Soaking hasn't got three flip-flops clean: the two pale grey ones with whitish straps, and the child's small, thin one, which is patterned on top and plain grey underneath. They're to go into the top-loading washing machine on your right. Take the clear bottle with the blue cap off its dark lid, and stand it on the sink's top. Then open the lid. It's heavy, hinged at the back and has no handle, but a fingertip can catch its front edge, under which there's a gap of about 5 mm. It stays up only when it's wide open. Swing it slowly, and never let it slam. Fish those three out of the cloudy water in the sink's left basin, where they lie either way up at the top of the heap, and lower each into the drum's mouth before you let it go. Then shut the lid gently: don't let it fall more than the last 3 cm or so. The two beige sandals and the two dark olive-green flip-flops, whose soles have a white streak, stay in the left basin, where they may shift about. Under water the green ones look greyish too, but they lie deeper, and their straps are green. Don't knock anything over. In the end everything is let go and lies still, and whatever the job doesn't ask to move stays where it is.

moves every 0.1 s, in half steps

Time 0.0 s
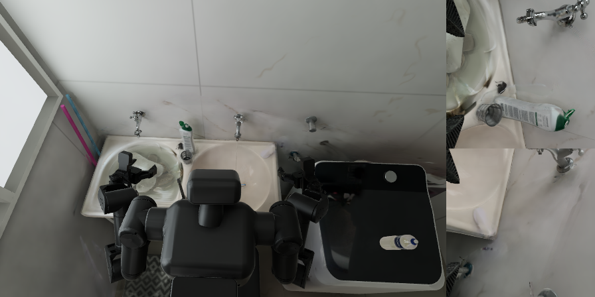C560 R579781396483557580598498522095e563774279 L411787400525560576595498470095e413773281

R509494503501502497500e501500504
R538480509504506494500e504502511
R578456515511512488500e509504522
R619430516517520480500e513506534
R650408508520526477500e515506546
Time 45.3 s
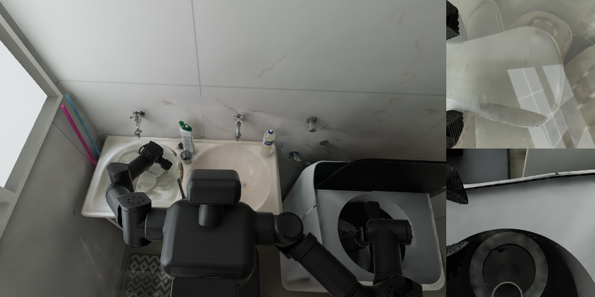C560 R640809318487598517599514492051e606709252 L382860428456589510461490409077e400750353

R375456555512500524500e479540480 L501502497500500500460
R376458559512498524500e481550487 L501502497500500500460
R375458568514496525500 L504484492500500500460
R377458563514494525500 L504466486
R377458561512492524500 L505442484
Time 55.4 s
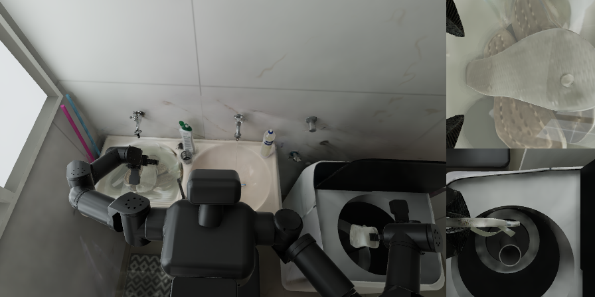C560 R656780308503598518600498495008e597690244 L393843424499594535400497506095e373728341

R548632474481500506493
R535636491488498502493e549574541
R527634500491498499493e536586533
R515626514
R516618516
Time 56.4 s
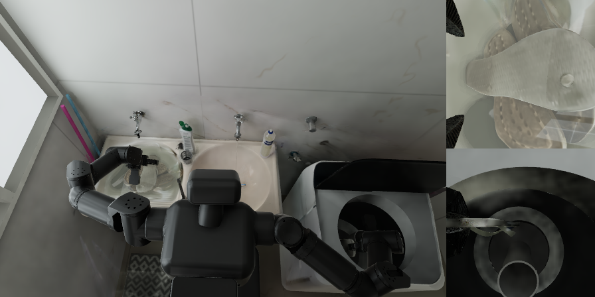C560 R659844310498599510600502496008e611723264 L393843424499594535400497506095e373728341

R516566512
R518532505
R516508499
R518496496
R518496490
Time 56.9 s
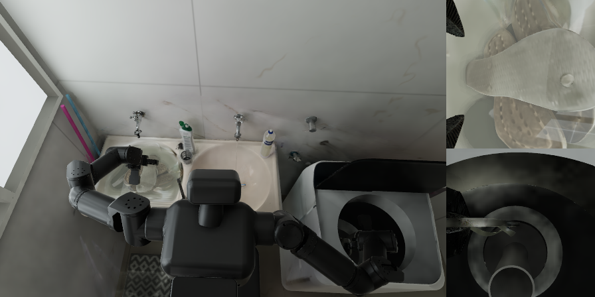C560 R660851312498599511600502496008e612728268 L393843424499594535400497506095e373728341

R517496488
R517496488
R512496492
R507498496
R503500497
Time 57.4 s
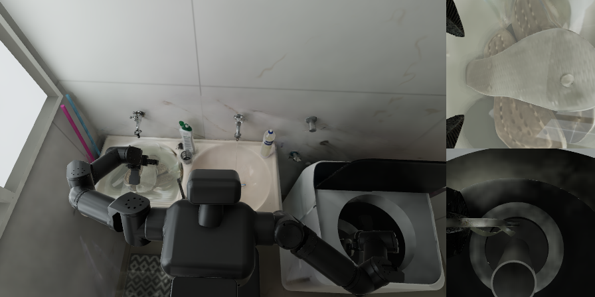C560 R661850311500599510600500496008e612728268 L393843424499594535400497506095e374728342

hold
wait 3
R500498500500500500526 L499526511499500498500
R500498500500500500526 L499552521497498497500
R500498500500500500540 L495574523494498500500
R498498501500500500528 L492582526494498500500
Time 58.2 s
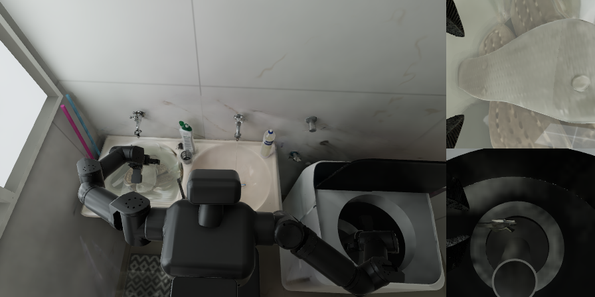C560 R662850311501599510600500496040e612727267 L394853429501594533400499505095e381734348

R499472498500500500518 L493568519
R498446494500500500507 L493550511
R498410488 L494542508
R496386482 L496542508
R496374482501500502500e478448444 L496526501
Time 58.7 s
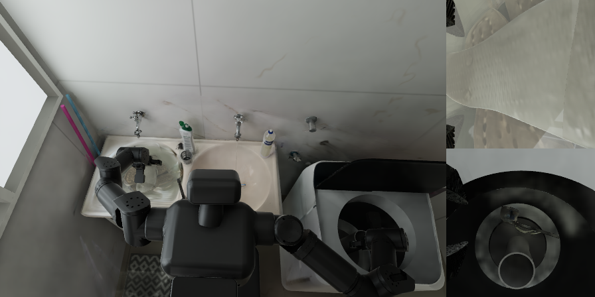C560 R661830310500599510600500496051e610718259 L393864433501595532400500505095e392742354

R493372483503500503500e472456446 L494512496
R455388510514506510500 L495504497500500500460
R417402531522508516500 L497504497500500500460
R390420544526508523500 L499504496500500500460
R386428545526506523500 L499504496498500501460
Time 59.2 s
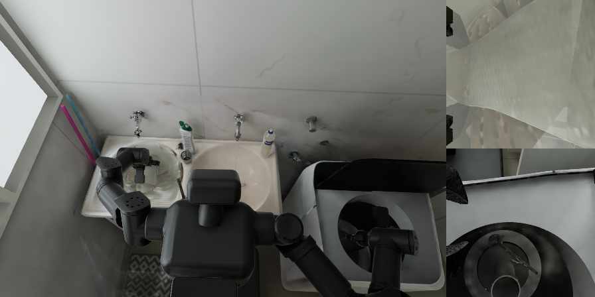C560 R644805315488596525599515492051e600712246 L393865433501595532400500504066e392742354

R382434551526504523500e447534458 L499502496498500501460
R380436551524502524500e450546468 L499500496500500500460
R378438558523500524500 L501480491500500500460
R380438558521496525500 L504460486
R380438558516492524500 L508432485
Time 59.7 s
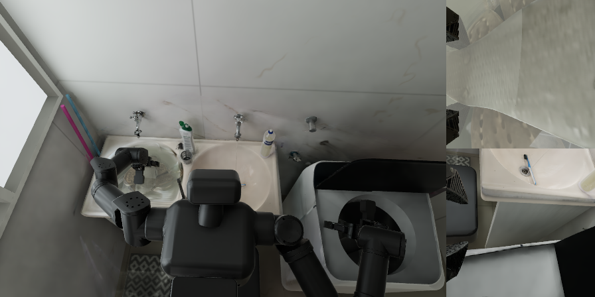C560 R612790328467585541592538496051e591721241 L393861429500595531400499504066e387739352

R379440556514492523500 L513412487
R380440558513488521500 L515402487
R381440560512484524500 L514400485
R381440561509482522500 L513400483
R382440565511482520500 L513400483
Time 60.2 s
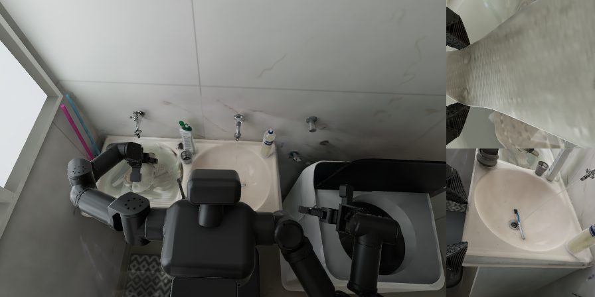C560 R581776341446572543582556509051e596730248 L396839423500595530400499504066e374727343

R381440560504482520500e567454544 L514404485
R374442560500480521500e578414546 L512406486
R374450553493480519500e582398560 L510422491
R376462544488482516500 L507438496
R374466545488484514500 L504466499e494496487
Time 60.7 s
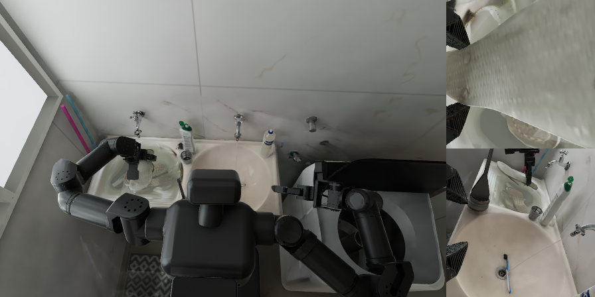C560 R554762356431562536571568519051e611715260 L398822419501595531400499504066e368719336

R372466547490488514500 L501484504e498504492
R372468547488492514500
R371470548488494514500
R369476551487498513500 L499496503
R367480549485502511500 L499496503
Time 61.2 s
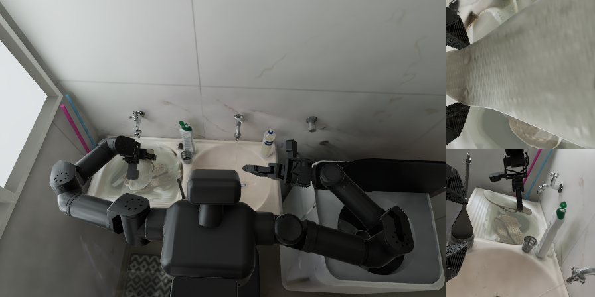C560 R520752374422555530561579513051e622705293 L398820419501595531400500504066e368720335

R364490548484504509500
R362496547484506509500
R367510539486506509500
R374522534488504508500
R402528521491500505500
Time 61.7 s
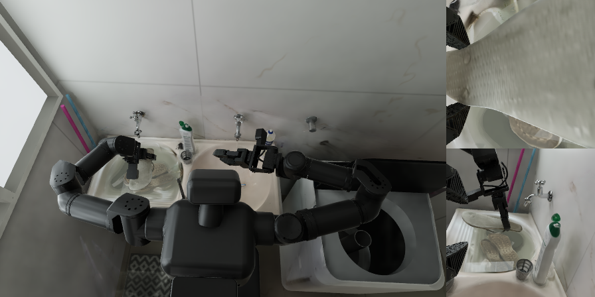C560 R490752388420552531554584499051e618701328 L398820419501595531400500504066e368720335

R428530513
R464520505
R487510498
hold
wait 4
L512494498499486496490
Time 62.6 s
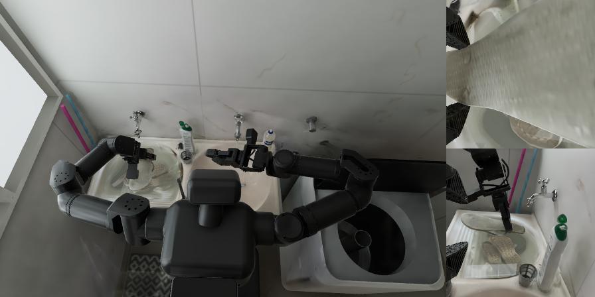C560 R483755389420552530554584499051e613702337 L399820419501595531400500502065e368720335

L524486496498472492490
L541478495500456485490
L544472494501444483490
L548468493497440484490
L550466492495440485490
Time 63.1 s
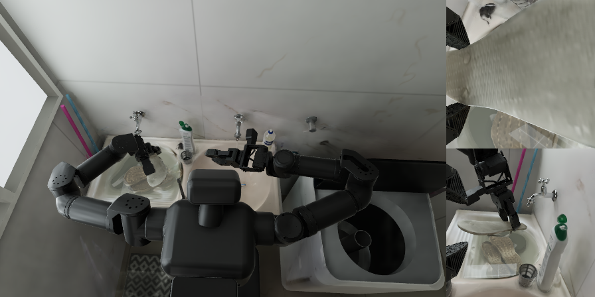C560 R483755389420552530554584499051e613702337 L407812419497595530411511456065e367720333

L556464492494440483490
L561464487489442480490
L566460477487444479490
L569454473487444479490
L574452461488448481490
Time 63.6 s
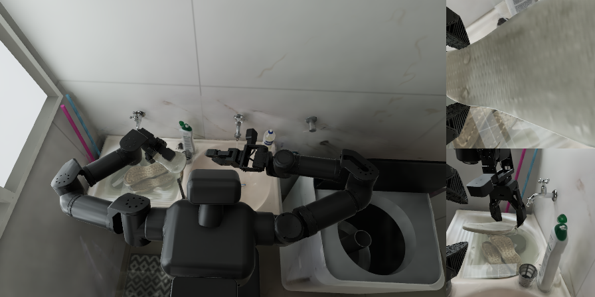C560 R483755389420552530554584499051e613702337 L421801414499598519449516415065e369723336

L573452458490450482490e518530517
L559464462493462485490e515530514
L547476470494474489490
L524490484496488495490
L513498496
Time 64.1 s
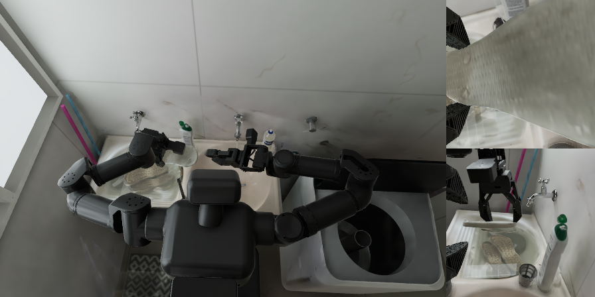C560 R483755389420552530554584499051e613702338 L431794408503599514474515405065e372727339

hold
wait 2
R483512507496502501500
R469524514494502502500
R454536515492500502500
R449540518490500501500
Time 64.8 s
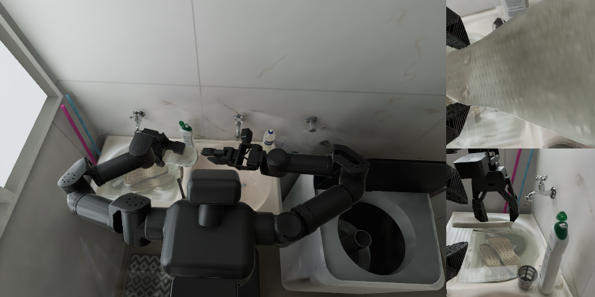C560 R477760393420552529553585495051e608704345 L431794407504599514474515405065e372727339

R450538514492500501491
R453530511496498501491
R458524507498498501488
R463522510500500500492
R476510504500500500460e483524514
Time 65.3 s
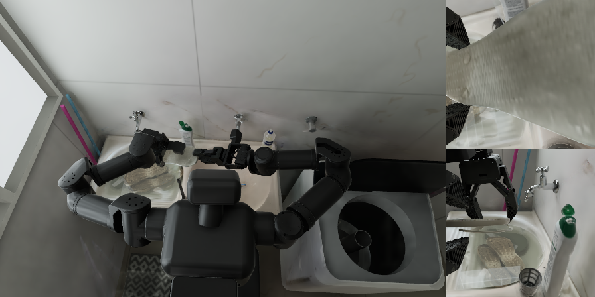C560 R467767396420553528553585492035e600708354 L432794407504599514474515405065e372727339

R491504499500498500460e496522501
R497500499501500502470
R501498502500500500490
R501498502500500500493
R501498502500500500494
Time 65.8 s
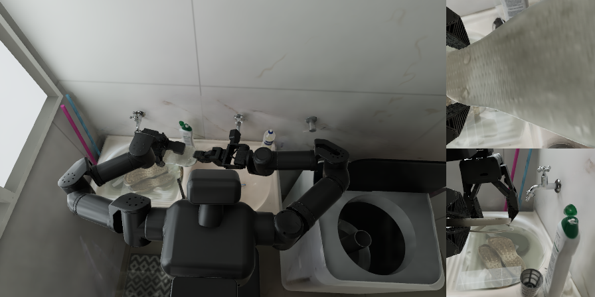C560 R466767396419553527553585493007e599710355 L431794407504599514474515404065e372727339

R501498502500500500494 L500498500500500500530
L500498500500500500530
Re503512495 L499474496500500500527
R500498500e504514494 L498450492500500500514
R518496492 L494436496
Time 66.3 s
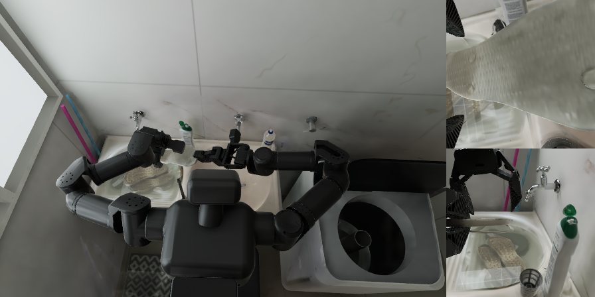C560 R467767396419553527553585492007e601711353 L432788406504599514474514405095e371725339

R537494486 L492436496
R564496477501500497494 L494462500
R581500470503498495494 L495486504
R608504457508498498494 L496500499e496484501
R627506451513500502494 L496500499e496482501
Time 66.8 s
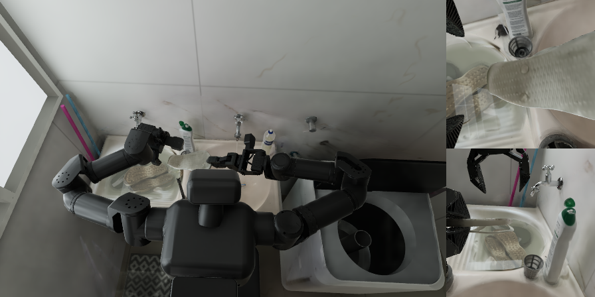C560 R485767387419552527553584498007e613708335 L432781406504599514474515405095e370722339

R640510444514502506494 L494500502
R641510442516502505494
R645510441518506503494
R643506441517508501494
R643500441515510495494
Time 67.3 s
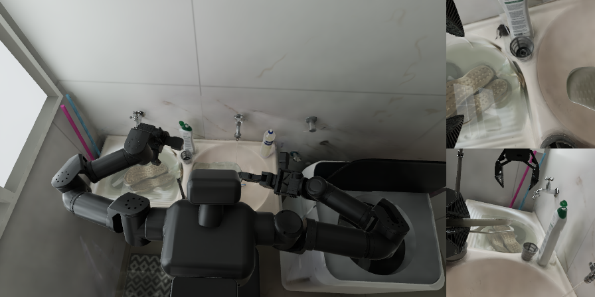C560 R515767373416543534549586512007e623705294 L431782406504599514474515405095e370721339

R643496443516512491494
R645488447516514484494
R647486446512514479494e423490346 Le498486501
R645480449510516474494e415494368 Le496484501
R648472457511518469494 L498496501
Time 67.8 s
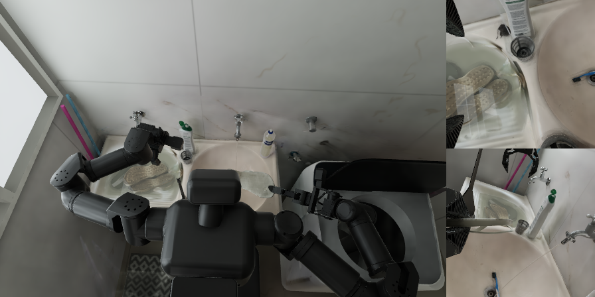C560 R552763356427550547563576517007e606701253 L431782406504599514474515405095e370719339

R648470452507518464494
R647472448502518461494
R646472444499516458494
R645470443497514457494
R645472441494514456494e454488469
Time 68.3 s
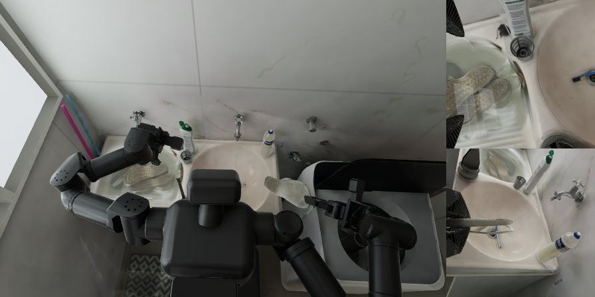C560 R587756342452569554585551510007e590695238 L431781406504599514474515405095e369719339

R644474439492514456494e461490477
R642474439490512457494
R641480436486512458494
R639492430481510460494
R639500428478508463494e497472503
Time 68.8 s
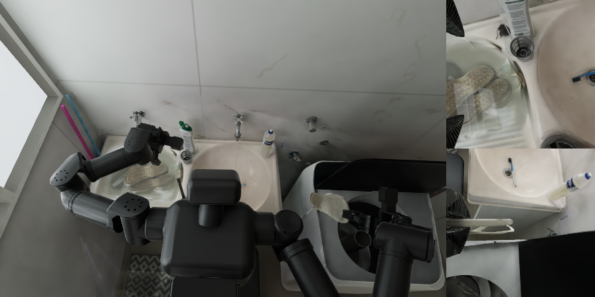C560 R622752327484586548598519499007e585690235 L431781406504599514474515405095e369719339

R634518425473506469494e513476513
R628532427471506474494 Le499488503
R612562430467502483494 Le499488503
R604582433467502488494 L499498503
R583608444468500493494e557512540
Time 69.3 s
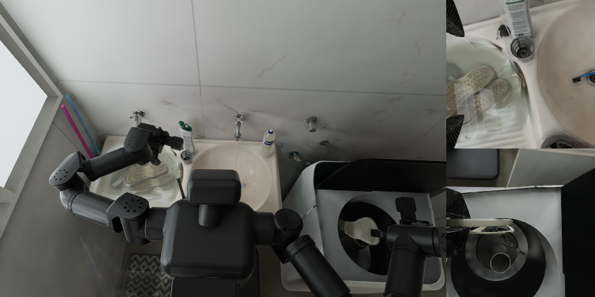C560 R651767309501597525600501494007e592687241 L431781406504599514474515405095e369717340

R569622454472500497494e562532543
R543634478479498500494
R534640487484498501494
R520638498490498501494
R514634506494500500494e533580529
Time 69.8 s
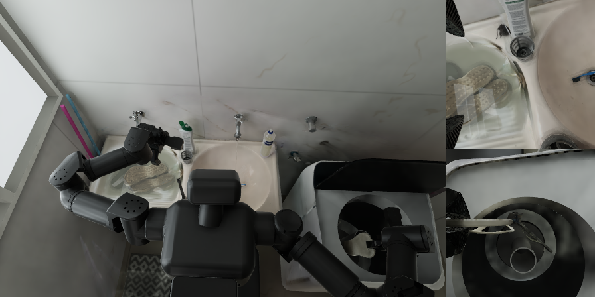C560 R659801305499599511600501495007e605698251 L431782406504599514474515405095e369717340

R507626510e523586526
R506622519
R508618518
R508618512
R506618513
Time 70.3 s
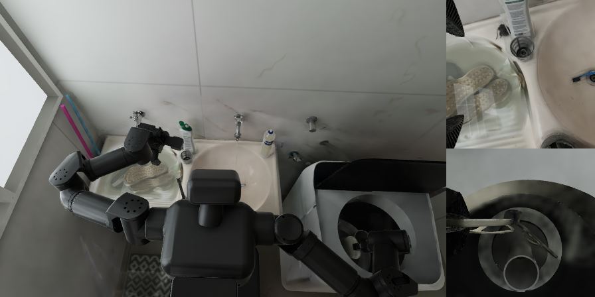C560 R660833308499599510600502495006e610716259 L431782406504599514474515405095e369717340

R506618513e503582541
R506594513e497574535
R504572518
R509534510
R511508501
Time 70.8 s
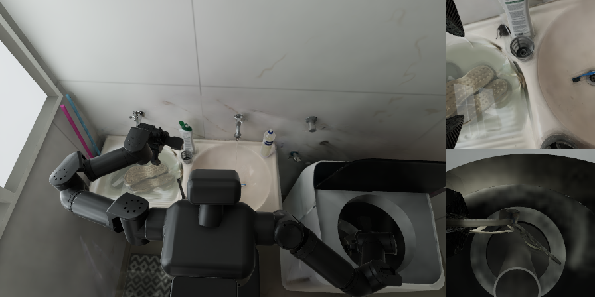C560 R659851310498599510600502495006e610729266 L431782406504599514474515405095e369717340

R514498498
R513498494
R511498494
R507498496
R505498496
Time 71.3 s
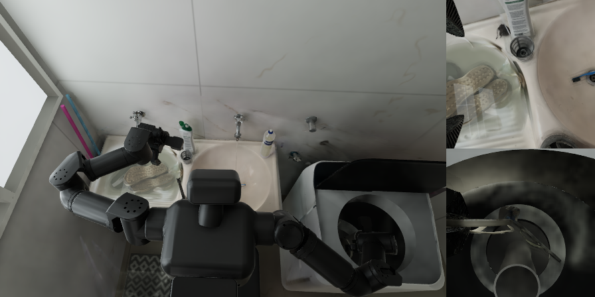C560 R660851310499599510600501495006e610729266 L431782406504599514474515405095e369717340

R504498499
hold
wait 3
R500498500499500498528
R500498500499500498528
R497498499500500500540
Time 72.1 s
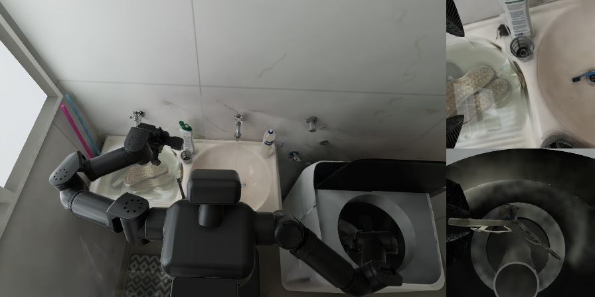C560 R661850310501600510600500495029e610728266 L431782406504599514474515405095e369717340

R499500496500500500528
R498470494500500500518
R493444492501500502508
R494408483
R498382480
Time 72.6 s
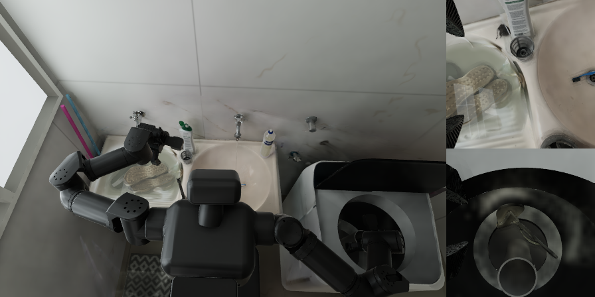C560 R660836310500599511600501495052e609721260 L431782406504599514474515405095e369717340

R501366483499498498500
R499364484499494498500e473448450
R499362504503476491500e469450449
R498360532510462484500
R493360544509450482500
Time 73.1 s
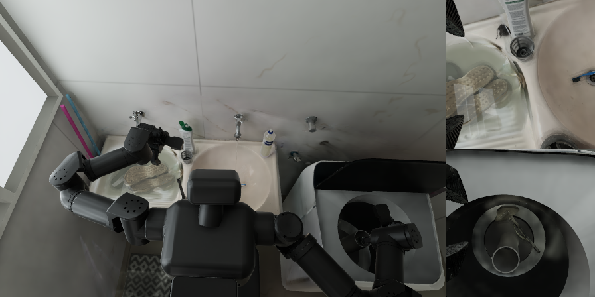C560 R660802313504599516598494516052e603707248 L431782406504599514474515405095e369717340

R493360544508446480500
R491360545507446477507e464464465
R491360545507448475507e464480467
R489360552510448472509
R491358551507450470506
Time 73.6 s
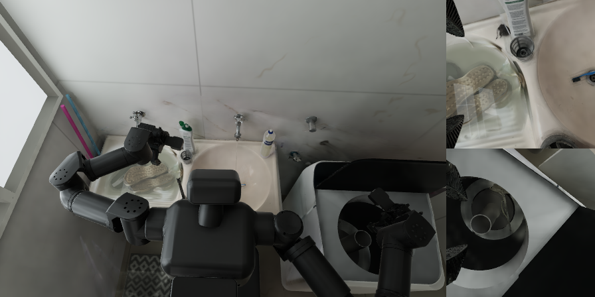C560 R657766326514595527576472559060e596698242 L431782406504599514474515405095e369717340

R488360548505454469507
R485358551504454467505e492506494
R480362555503454463506e503516501
R480360567507452462500
R474366576502448461506
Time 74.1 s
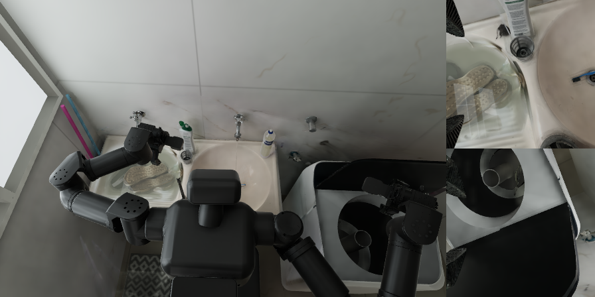C560 R652732340528588538533454583067e596697242 L431782406504599514474515405095e369717340

R475370579500446460505
R478394587497446459500e553498552
R481414590496450461500e558498561
R488454580498460473500
R499488561498474482500
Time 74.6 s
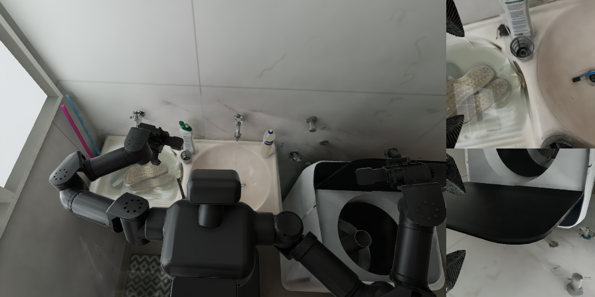C560 R649712359536579549482454587071e606696253 L431782406504599514474515405095e369717340

R502504531498488492500
R497506511
hold
hold
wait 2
R506520513
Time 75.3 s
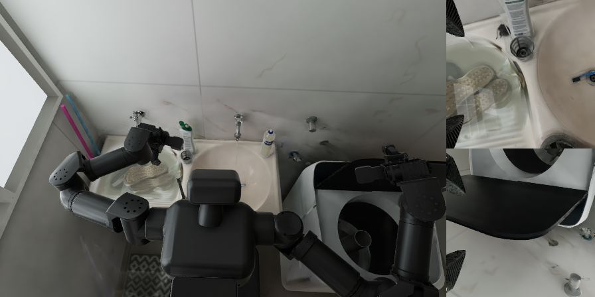C560 R649712362536579550478455587071e608695255 L431782406504599514474515405095e369717340

R517538526
R523552532
R524556534
R524558534
R524558534
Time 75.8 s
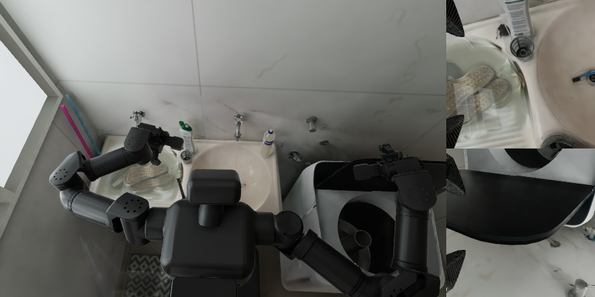C560 R655725371536579550478455587071e610696258 L431782406504599514474515405095e369717340

R513536500501500504496
R502516466504502507500e483520474
R501502445506504506488e472526459
R497502444506504504489
R497502440506504504482
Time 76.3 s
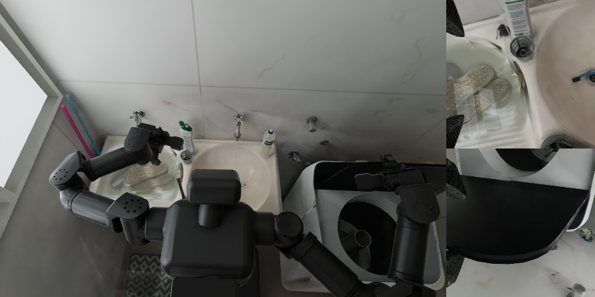C560 R655728362533579552481451585060e606700252 L431782406504599514474515405095e369717340

R498506435506504504487
R499512431506504504484
R496514430506504506489
R496518423506506506488
R498522421508506506492e447544458
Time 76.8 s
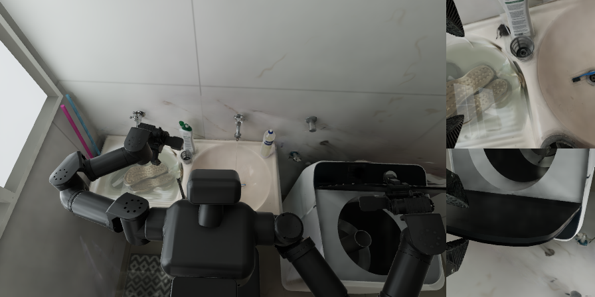C560 R654732345531578555485447583041e595705241 L431782406504599514474515405095e369717340

R496530415509506508491e441554460
R498534410511508509494
R498536415513508508494
R498542415513508506500
R499552418513510506500
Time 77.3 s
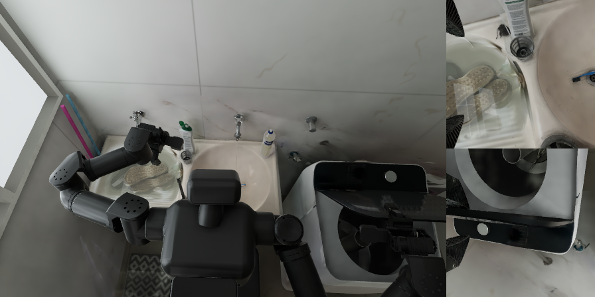C560 R653743323529575559493440580033e579717233 L431782406504599514474515405095e369717340

R500558422514510506500e443570491
R502562428514510506500e448574500
R502564434514512506500
R502568441514512506506
R502572442514512506506
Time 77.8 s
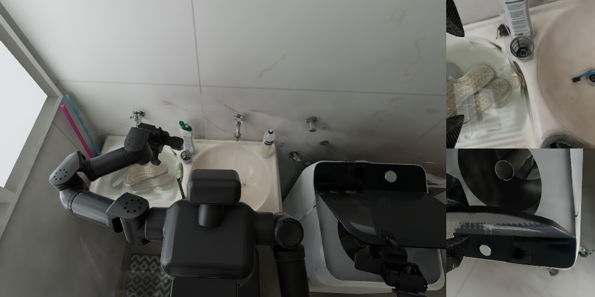C560 R653758306531572562501435576034e568730232 L431782406504599514474515405095e369717340

R503574451516512505509
R502574455516512505506e474572531
R504576461516512505508e483574539
R506576467518512505506
R507576475520512504508
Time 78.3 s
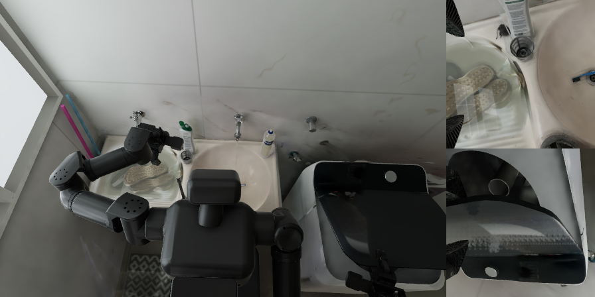C560 R653783291534568565513428568048e562747240 L431782406504599514474515405095e369717340

R507578477518512505506
R508578485518512503509
R509578489520512502507
R512578498521512501510
R515578501520512502507e512524530
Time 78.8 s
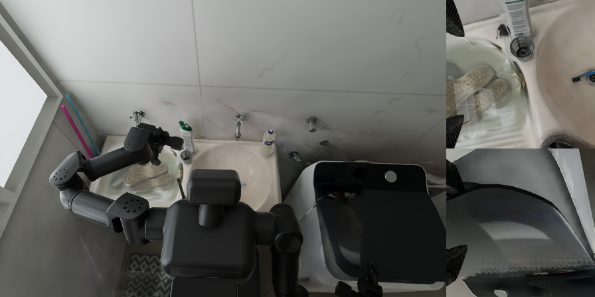C560 R653806285537564568523423560060e563758251 L431782406504599514474515405095e369717340

R516566510520510502507e503508510
R514560510517508501500
R513552513515506500500
R511546515513506500500
R512532517510504499504e511488488
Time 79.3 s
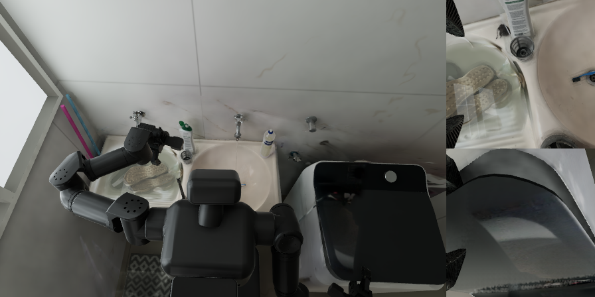C560 R655826284541558570531418549069e565759252 L431782406504599514474515405095e369717340

R511526520510502499500e513484487
R508518518510500499500
R507518517508500499500
R507512515508500499500
R508508512508500498500
